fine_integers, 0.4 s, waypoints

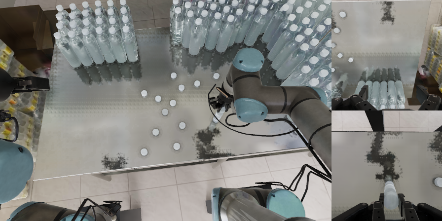R 380 -228 123, 0 0 -100, 0 100 0, 28. L 373 363 413, 47 0 -88, 1 100 0, 87. Camera 55 27 866, 42 -3 -91, -11 -99 -2
37978,-22754,12318,-34,31398,0,2795,37328,36288,41336,134,26566,-2,8705

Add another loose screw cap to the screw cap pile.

37964,-22698,11167,-33,31423,6,1506,37331,36291,41337,133,26566,0,8704
